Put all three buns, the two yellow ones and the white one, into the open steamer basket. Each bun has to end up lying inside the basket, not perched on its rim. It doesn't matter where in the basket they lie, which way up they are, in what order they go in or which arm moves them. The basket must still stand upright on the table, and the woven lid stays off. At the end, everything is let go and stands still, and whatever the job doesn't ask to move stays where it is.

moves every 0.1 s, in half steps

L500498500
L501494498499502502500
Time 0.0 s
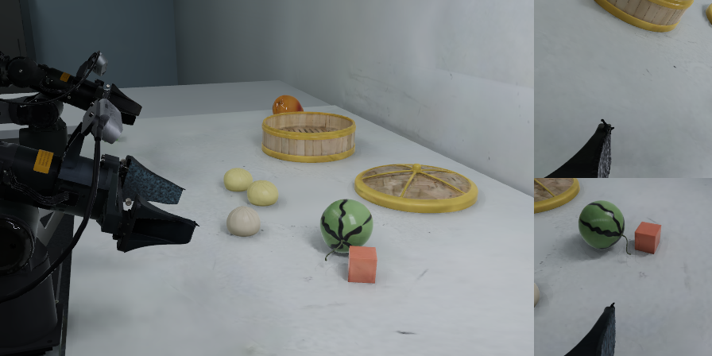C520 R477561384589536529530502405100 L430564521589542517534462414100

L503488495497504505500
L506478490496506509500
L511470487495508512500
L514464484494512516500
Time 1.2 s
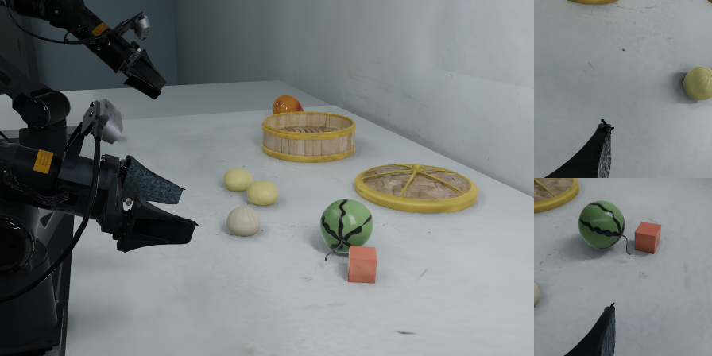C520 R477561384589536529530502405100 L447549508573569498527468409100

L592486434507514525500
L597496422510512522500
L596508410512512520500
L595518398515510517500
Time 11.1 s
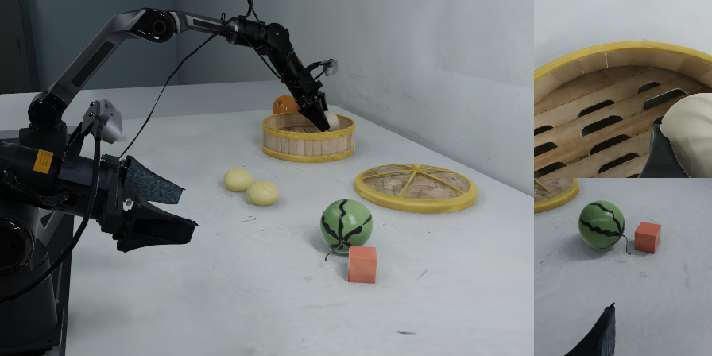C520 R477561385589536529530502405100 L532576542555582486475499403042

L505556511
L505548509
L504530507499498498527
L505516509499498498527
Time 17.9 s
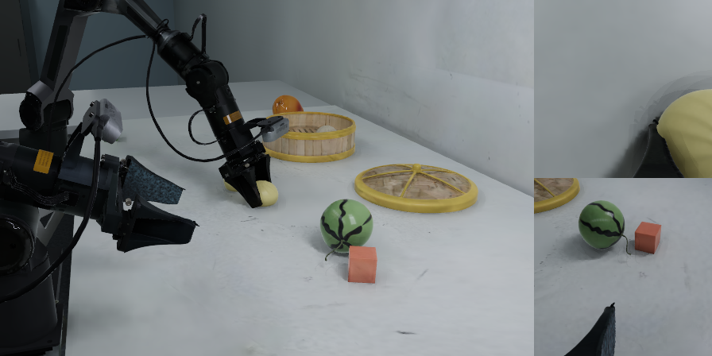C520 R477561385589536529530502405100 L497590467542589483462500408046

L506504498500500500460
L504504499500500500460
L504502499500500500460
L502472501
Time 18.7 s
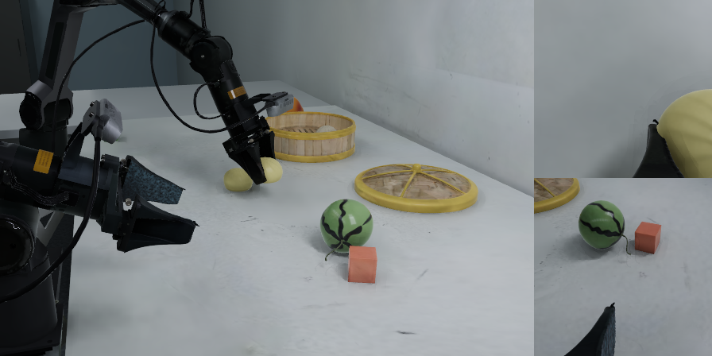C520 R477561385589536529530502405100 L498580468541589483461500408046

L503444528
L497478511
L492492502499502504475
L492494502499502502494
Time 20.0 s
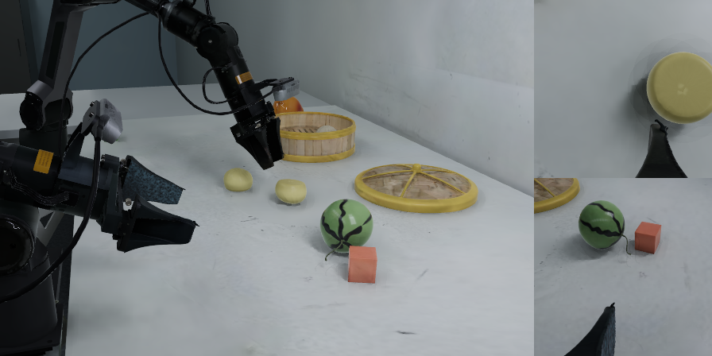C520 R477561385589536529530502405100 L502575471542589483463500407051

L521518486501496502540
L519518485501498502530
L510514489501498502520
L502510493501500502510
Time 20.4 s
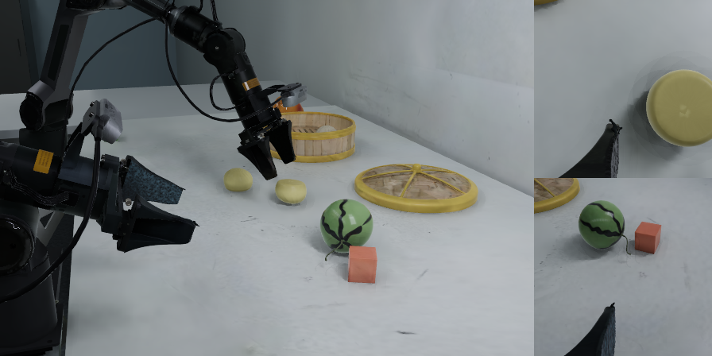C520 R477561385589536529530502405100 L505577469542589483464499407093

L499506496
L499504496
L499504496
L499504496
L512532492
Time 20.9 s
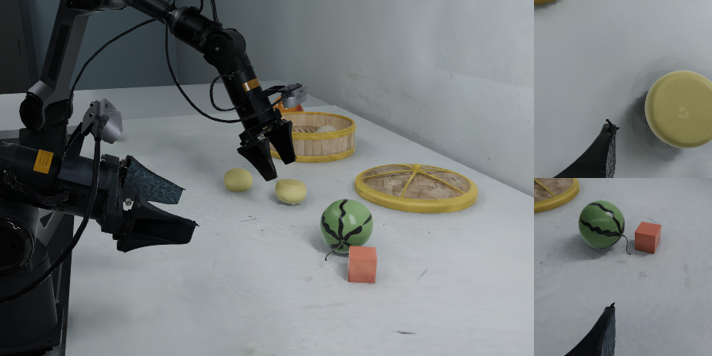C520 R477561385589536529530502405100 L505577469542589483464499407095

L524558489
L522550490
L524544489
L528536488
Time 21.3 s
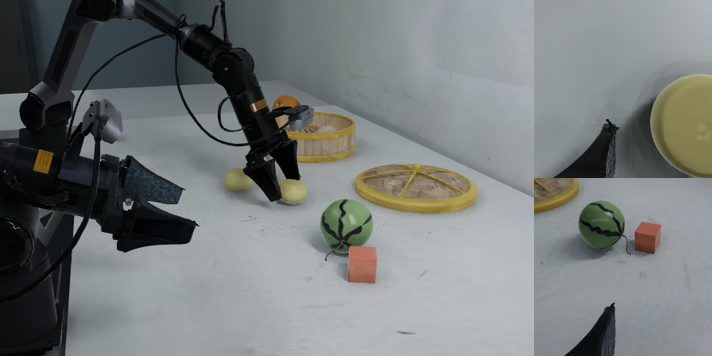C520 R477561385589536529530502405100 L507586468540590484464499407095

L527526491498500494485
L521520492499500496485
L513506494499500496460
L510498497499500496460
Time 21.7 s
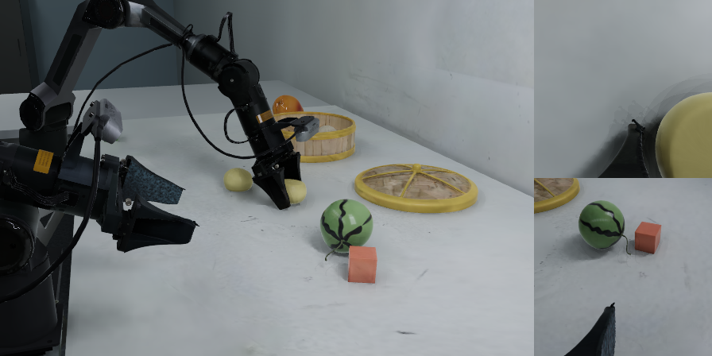C520 R477561385589536529530502405100 L509590467540590484464499407059

L508496498499500496460
L508496498499500496460
L508496498499500496460
L508496498499500496460
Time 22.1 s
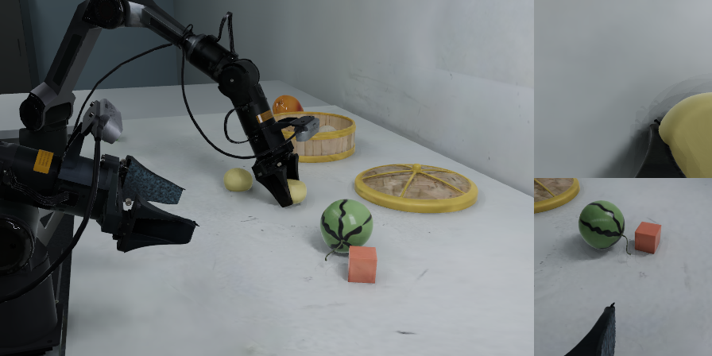C520 R477561385589536529530502405100 L509590467540590484464500407044

L506496498499500496460
L506466498
L504438499
L502402524
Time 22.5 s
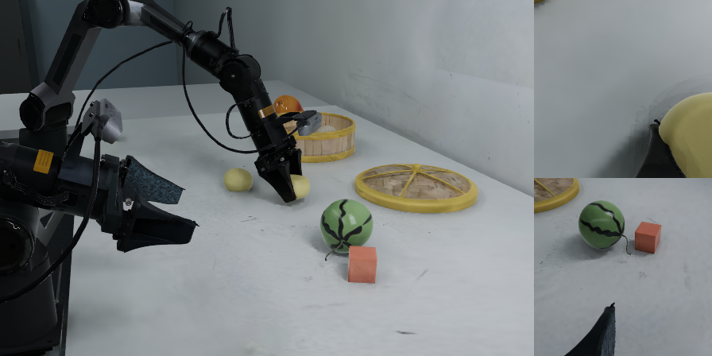C520 R477561385589536529530502405100 L511586467542589484464500407044

L501374549
L497404544
L496446532
L491482513
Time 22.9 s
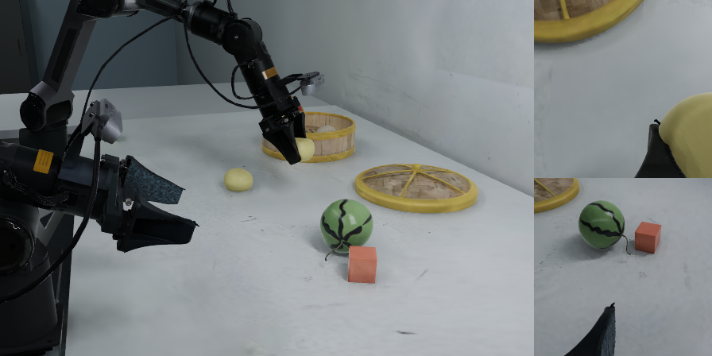C520 R477561385589536529530502405100 L513572473543589484465501406044

L488496503
L490494501
L492494500
L494494502
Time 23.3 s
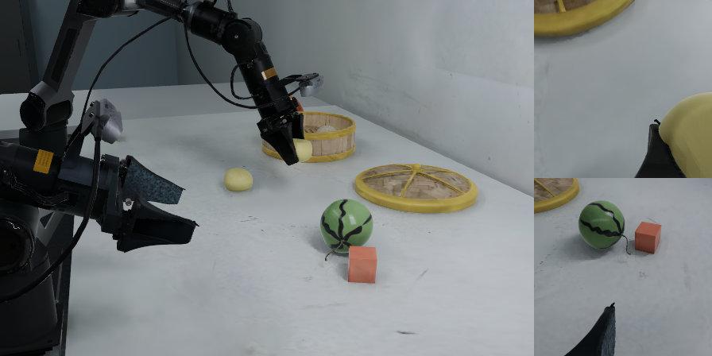C520 R477561385589536529530502405100 L512573473541590484464500407044

L496494501
L501494502
L501496502
hold
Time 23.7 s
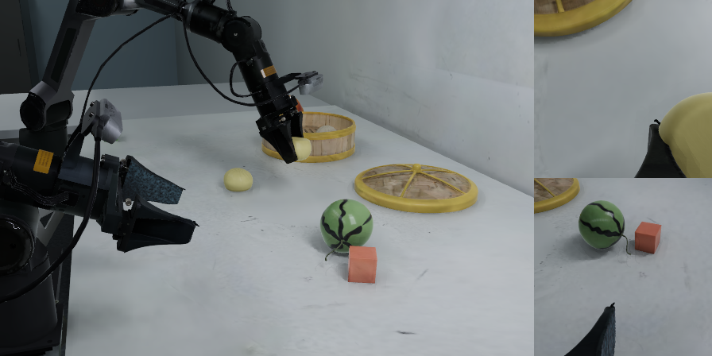C520 R477561385589536529530502405100 L511572472541590484464500407044

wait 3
L505494528500494500490
L511488557499488498490
L515482577499484496490
L516484589501482496490
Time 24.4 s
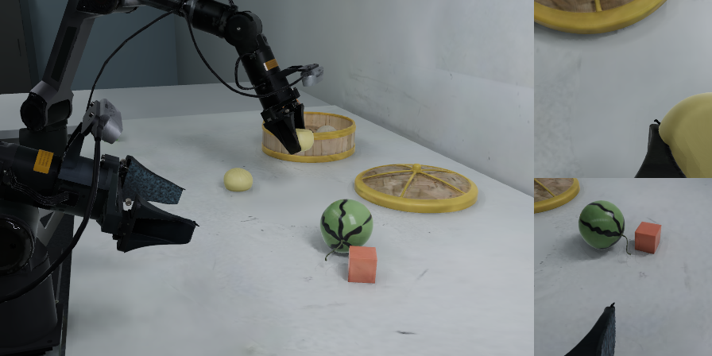C520 R477561385589536529530502405100 L513569481544589486470500405044

L515488587501482496490
L515490587501482496490
L514492567501486496490
L514492569501486496490
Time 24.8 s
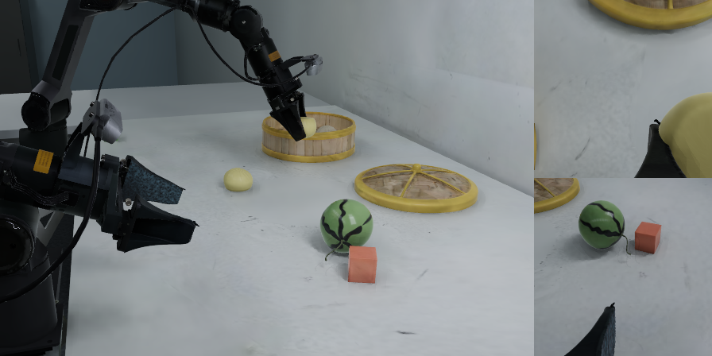C520 R477561385589536529530502405100 L515567494546588491479500402044

L516492574501486496490
L518490582500484494490
L518490568500486494490
L521488569500486494490
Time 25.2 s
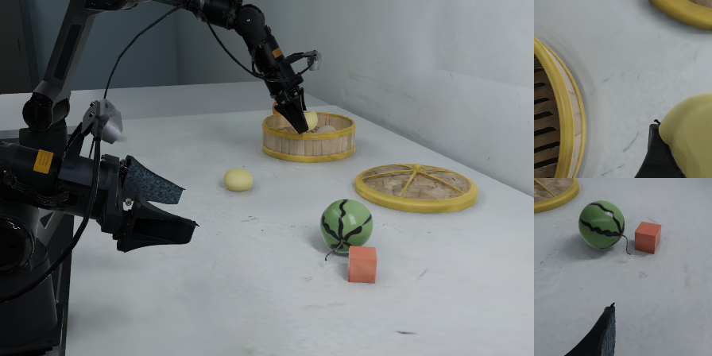C520 R477561385589536529530502405100 L517567506547588495488501401044

L522486573500486492490
L524490583500484492490
L518498568499486496490
L521502571499486496490
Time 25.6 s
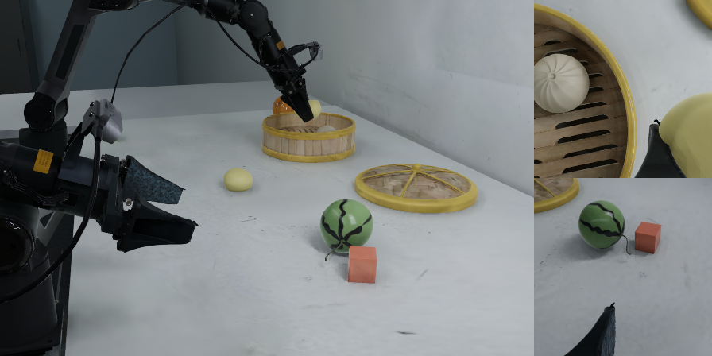C520 R477561385589536529530502405100 L520564518551586499496501400044

L520506575499484496490
L520508582499484496490
L514510569499486498490
L515512571501486498490
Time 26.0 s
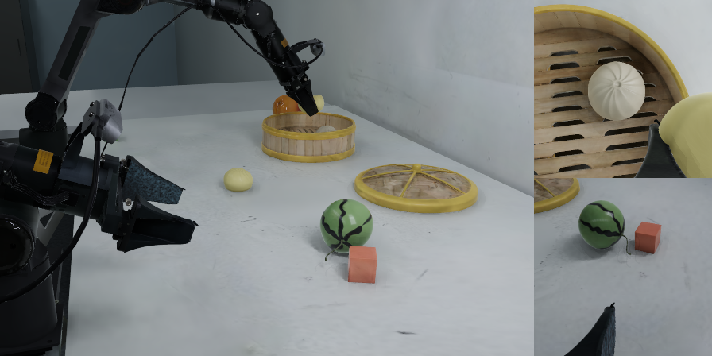C520 R477561385589536529530502405100 L522564530553585503504501400044

L518514574501486498490
L520516584499484498490
L514514569499486498490
L512522569499486498490
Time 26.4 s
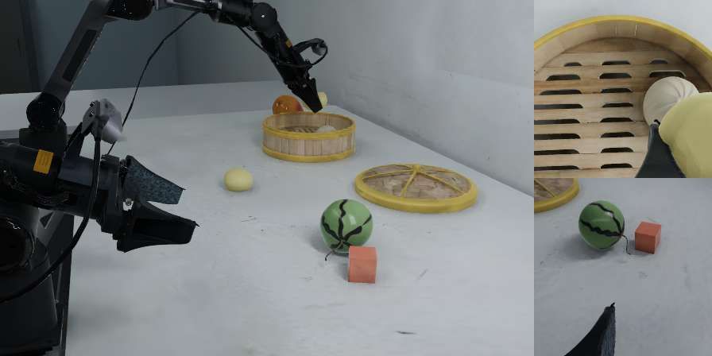C520 R477561385589536529530502405100 L525564541554584507512501401044

L513530571499484498490
L516534576499484496490
L519546578499482496490
L521552577500480494490
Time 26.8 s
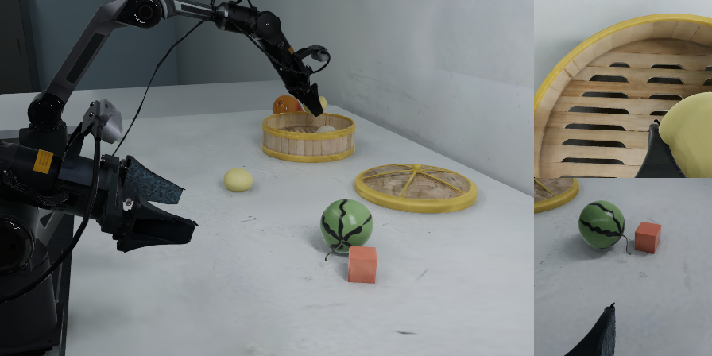C520 R477561385589536529530502405100 L526570553553584511520500402044

L517544555500484494490
L515552541501488496490
L514558538501492496490
L512552528501494496490
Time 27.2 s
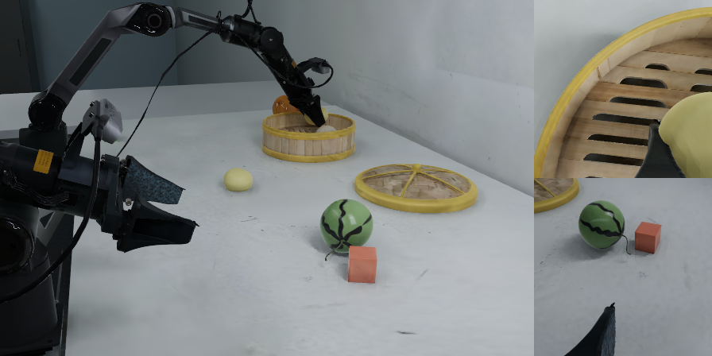C520 R477561385589536529530502405100 L528578560553583514526500403044

L508542521
L505526509501498498524
L505516503501500498524
L505512503501500498520
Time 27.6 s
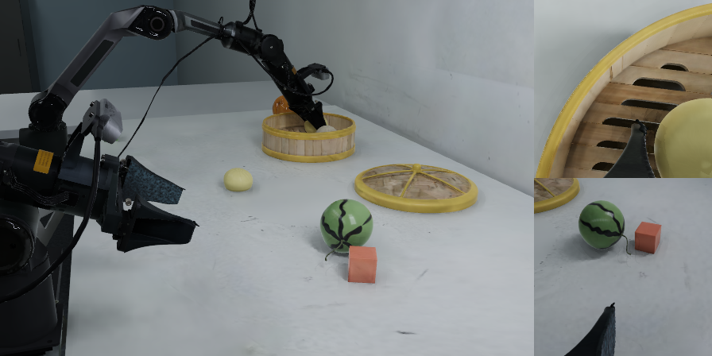C520 R477561385589536529530502405100 L528580561554583515527500404065

L502514501
L501514502
L500516500
L501512502
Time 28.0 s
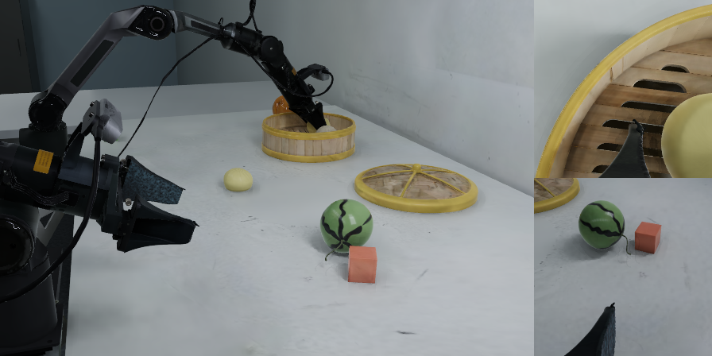C520 R477561385589536529530502405100 L529581561555582515527500404067

L499476498
L497442497
L485402475499500502529
L473370455501500502529
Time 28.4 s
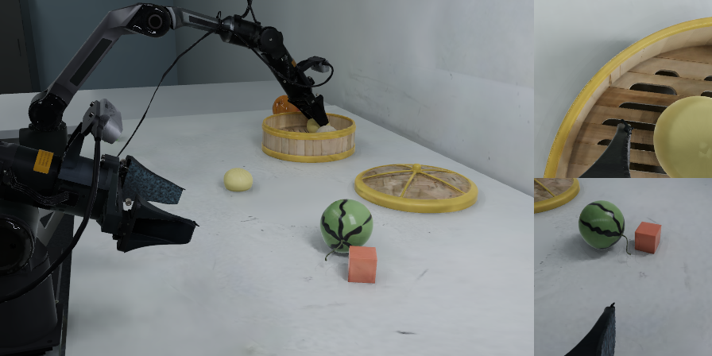C520 R477561385589536529530502405100 L528573560554583515527499404086

L476398463500498500516
L487442475
L494480491
L493498498
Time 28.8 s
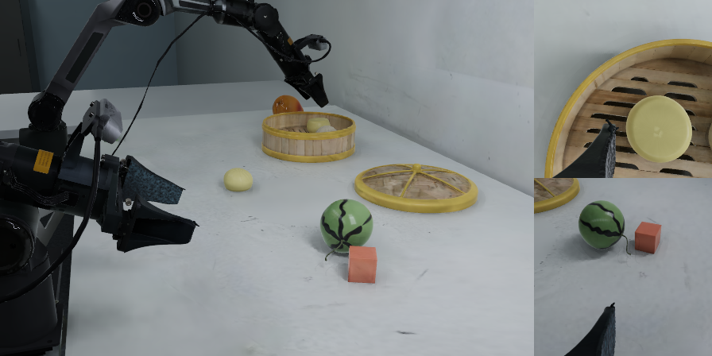C520 R477561385589536529530502405100 L527563556556582515527499404095

L493498498
L494498500
L496496499
L498496501
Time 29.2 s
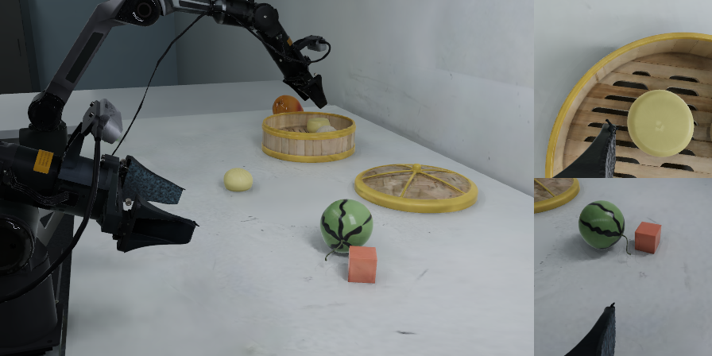C520 R477561385589536529530502405100 L526564556554583515527499404095

L500494500
L500494500
L500494500
L500496500
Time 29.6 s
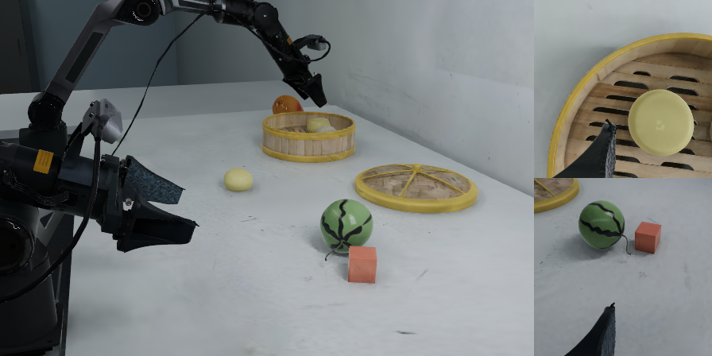C520 R477561385589536529530502405100 L526563556554583515528499404095

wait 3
L500502492
L497506472499500502500
L493512442497500505500
L485520407496498507500
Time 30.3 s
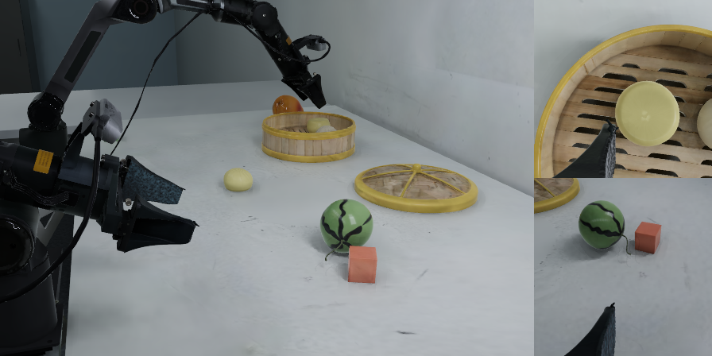C520 R477561385589536529530502405100 L524564551553584515528499404095

L476526380494498510500
L464528360494498510500
L451530350496498509500
L437530345498498509500
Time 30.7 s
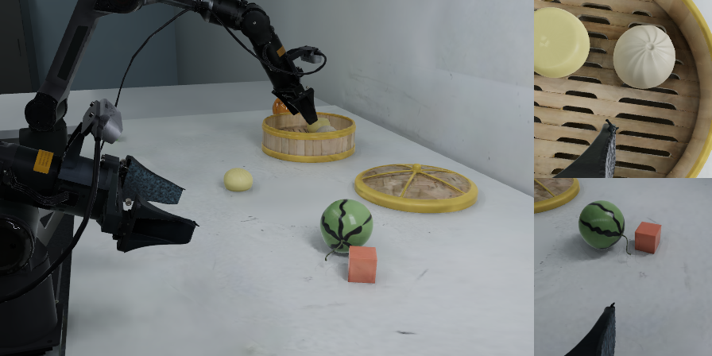C520 R477561385589536529530502405100 L517568528546588513528499404095

L425530344498498507500
L412530352499498504500
L405530362499500502500
L398528376501502502500
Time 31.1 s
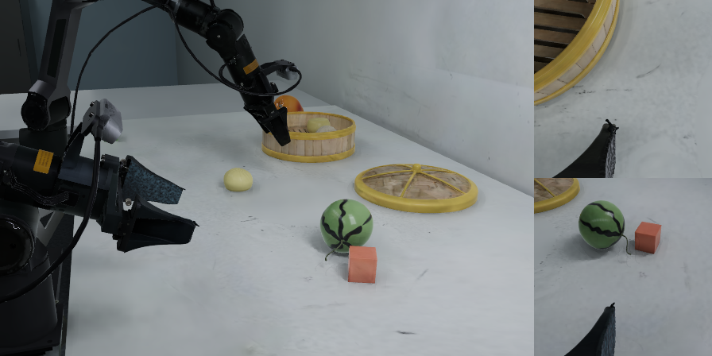C520 R477561385589536529530502405100 L501572503542590513528501404095

L399526393
L403526408501504498500
L412524426499504498500
L425520444499506498500
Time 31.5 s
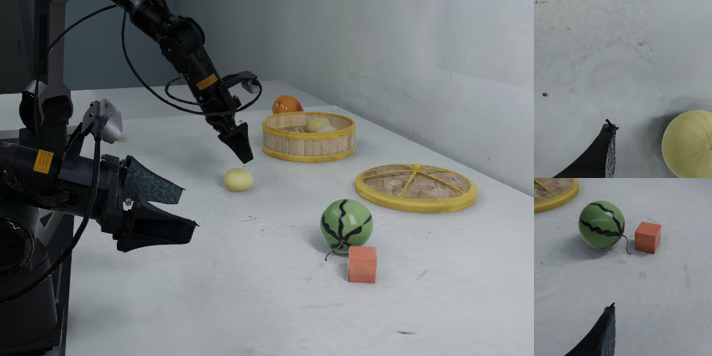C520 R477561385589536529530502405100 L485575488542590513526502404095

L442516460
L460512474
L480508487
L492506494
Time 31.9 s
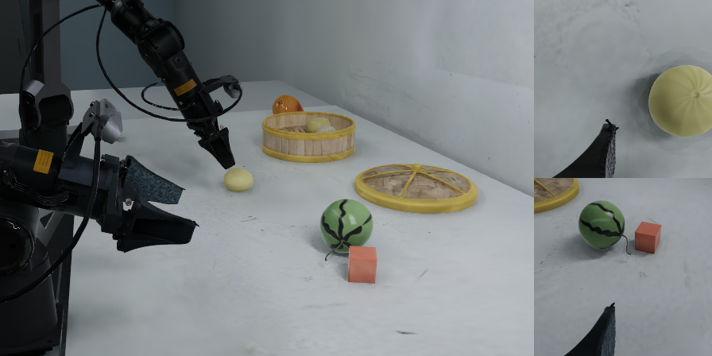C520 R477561385589536529530502405100 L479576485543589513526502403095

L497506497
L498506499
L497508497
L499506498
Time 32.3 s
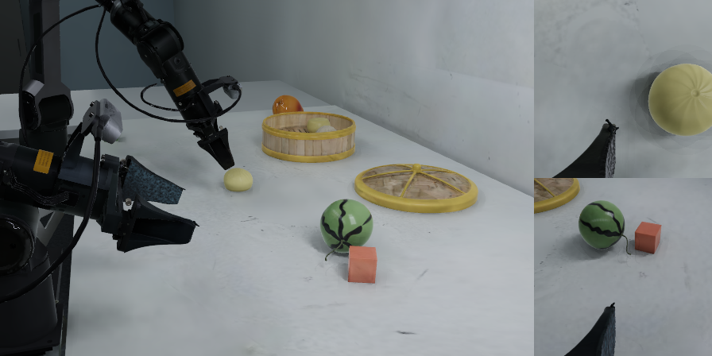C520 R477561385589536529530502405100 L479576484543589513525501403095

L499504498
hold
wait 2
L509518502
L518534504
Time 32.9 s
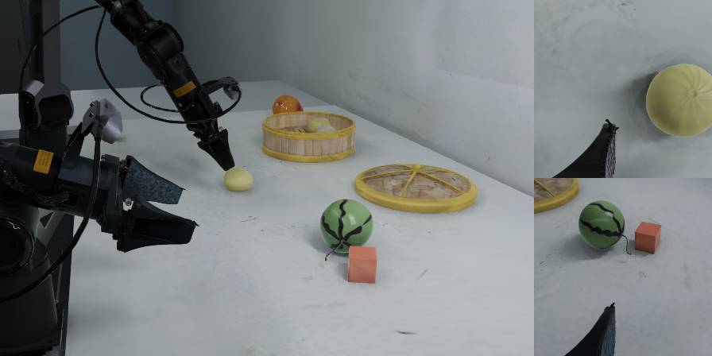C520 R477561385589536529530502405100 L479577484544589512524501403095

L526552505
L531560508500500500500
L532560512
L530556513
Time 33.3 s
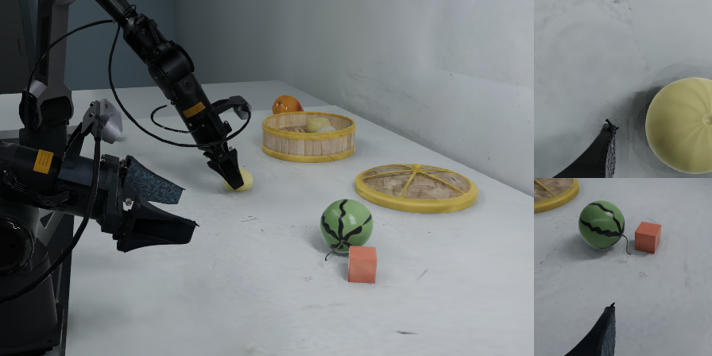C520 R477561385589536529530502405100 L483586484544589512523501403095

L522542511500500500485
L517526508499498498485
L510512506499498498460
L507506504500498500460
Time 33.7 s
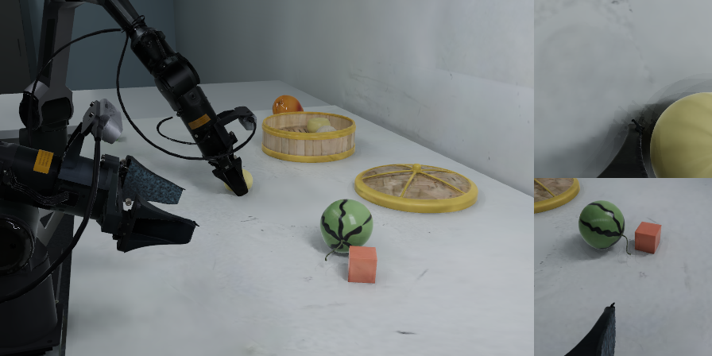C520 R477561385589536529530502405100 L485591485545589511523501403068

L503504505500498500460
L503504505501498502460
L503504505501498502460
L503504505501498502460
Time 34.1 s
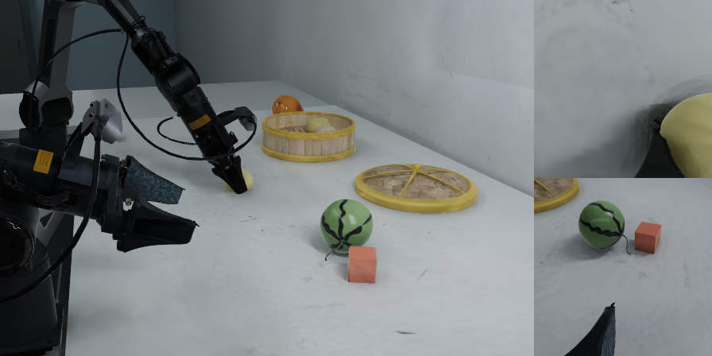C520 R477561385589536529530502405100 L486591485545589511523501403045

L503504505500498500460
L502474506
L501442504
L511404526
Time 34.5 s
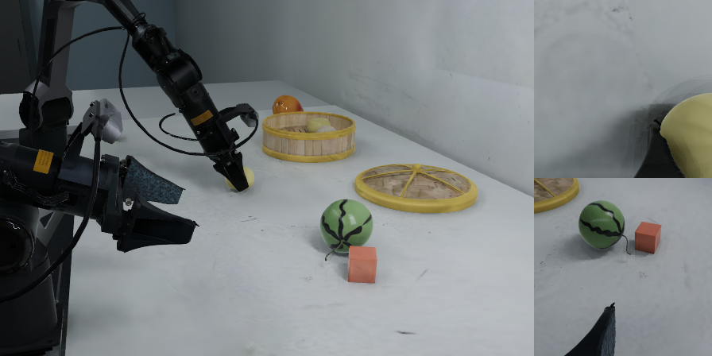C520 R477561385589536529530502405100 L486587485544589511524500403045

L523374546
L517404539
L506444521
L495478505
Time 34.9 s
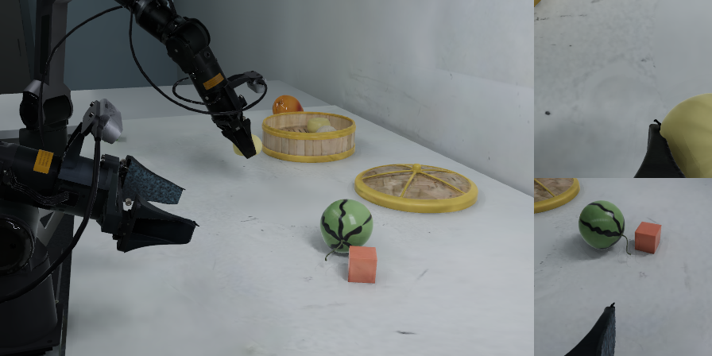C520 R477561385589536529530502405100 L489575491544589512525501403045

L495486497
L498486499
L498486499
L499488498
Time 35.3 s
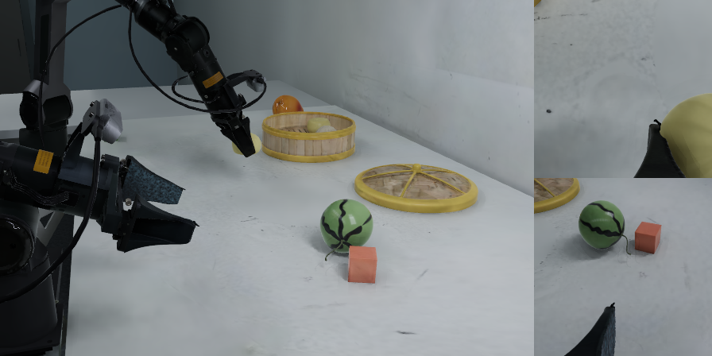C520 R477561385589536529530502405100 L489574491544589512525501403045

L499492498
L499494498
hold
hold
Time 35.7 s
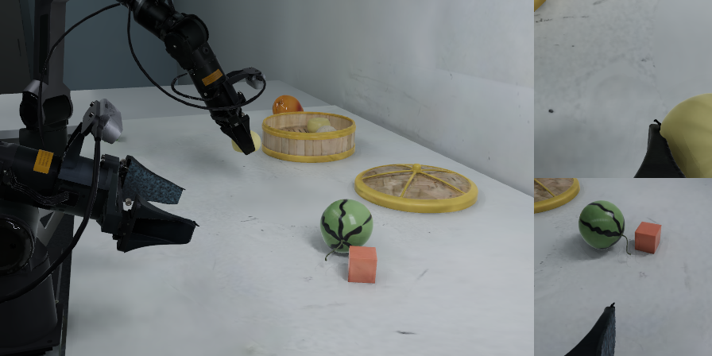C520 R477561385589536529530502405100 L489573491544589512525501403045

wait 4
L513492525
L526482551501500498490
L533476568
L535476577503498495490
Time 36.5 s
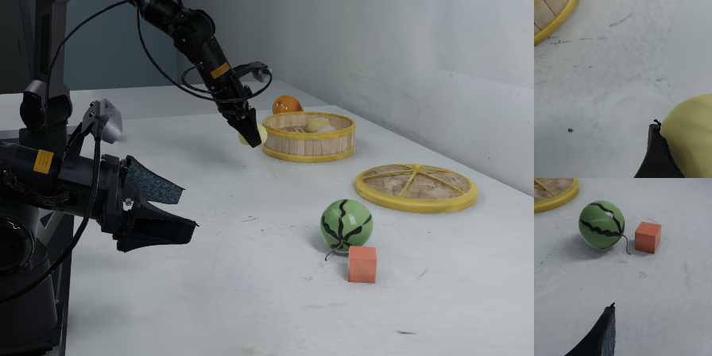C520 R477561385589536529530502405100 L493571498545589512524501403045

L538478579
L538478581500498494490
L531486562
L531492562501500496490
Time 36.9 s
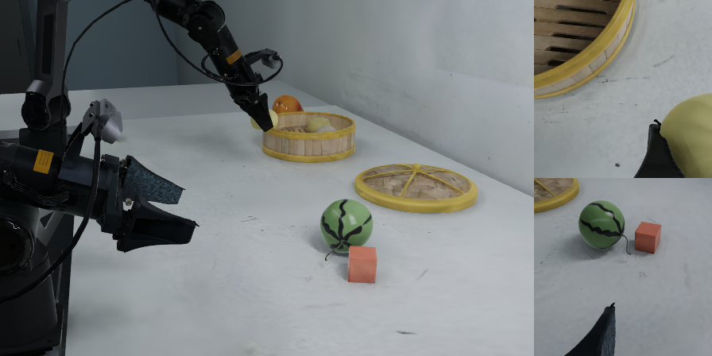C520 R477561385589536529530502405100 L497567509547587513526501403045

L537496569
L545496575500500494490
L538498562
L536504563500500494490
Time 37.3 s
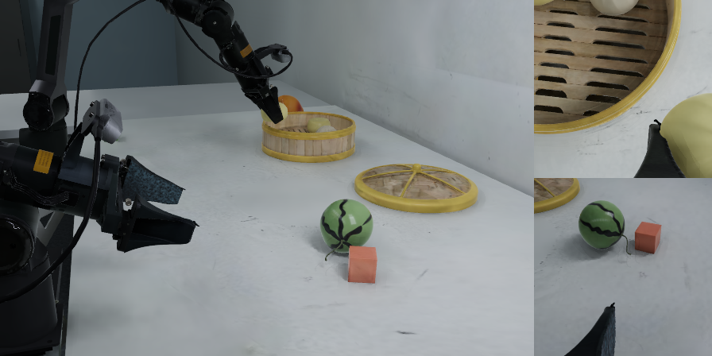C520 R477561385589536529530502405100 L503565521548587514526501403045

L539508568500500494490
L546508577502500491490
L538508564500500494490
L538518562500500494490
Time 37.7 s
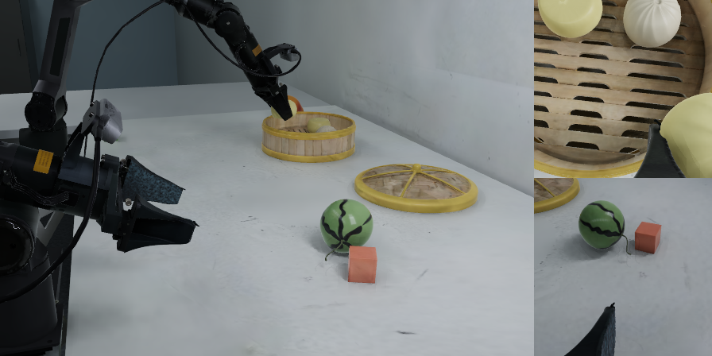C520 R477561385589536529530502405100 L508566531550586514526501403045

L539528566500498494490
L542536572502498491490
L541546574502498491490
L540552572502498491490
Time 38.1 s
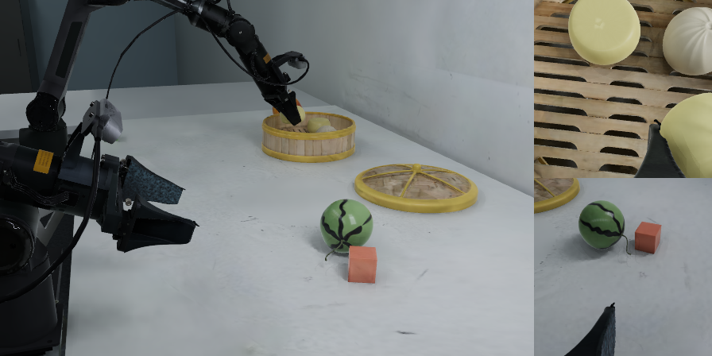C520 R477561385589536529530502405100 L513572541551585514526501403045

L533542553502498491490
L530544548500498494490
L528548548500500494490
L522542535
